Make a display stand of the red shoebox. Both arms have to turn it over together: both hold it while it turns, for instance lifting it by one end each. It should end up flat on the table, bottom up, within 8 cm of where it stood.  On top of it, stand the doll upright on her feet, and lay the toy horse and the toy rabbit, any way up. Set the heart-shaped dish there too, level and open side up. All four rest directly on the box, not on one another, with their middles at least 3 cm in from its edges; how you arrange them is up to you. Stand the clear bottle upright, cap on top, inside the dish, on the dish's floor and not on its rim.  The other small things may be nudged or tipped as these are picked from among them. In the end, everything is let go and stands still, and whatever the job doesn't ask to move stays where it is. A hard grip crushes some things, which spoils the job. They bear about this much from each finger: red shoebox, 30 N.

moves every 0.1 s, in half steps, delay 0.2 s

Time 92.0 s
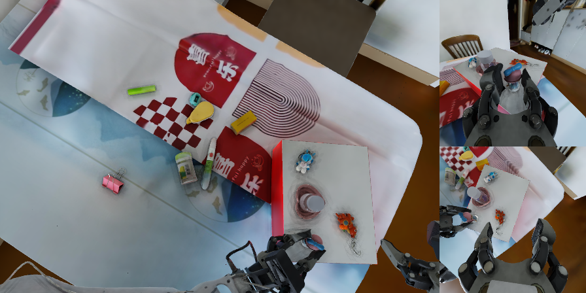C577 R577637244479568570596500529087e575587124 L544652239584500555555502416034e414630209

L501500502500500500516
hold
hold
hold
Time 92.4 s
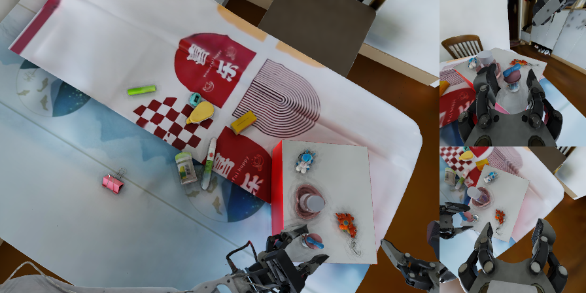C577 R577637244479568570596500529087e575587124 L544651239584500555555501416057e414630209

hold
L497496497
L491494495
L480490487
L469490482
L457478478
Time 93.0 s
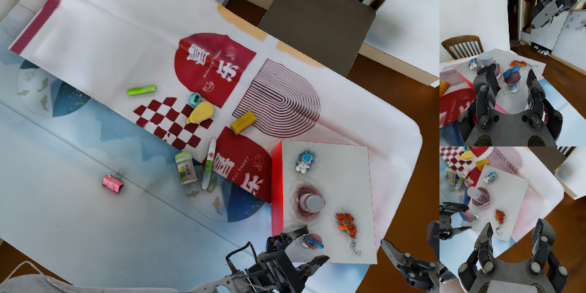C577 R577637244479568570596500529087e575587124 L543650238583500555555501417057e411631210

L446472483
L436464491e429502496
L431460499e422500494
L433462509
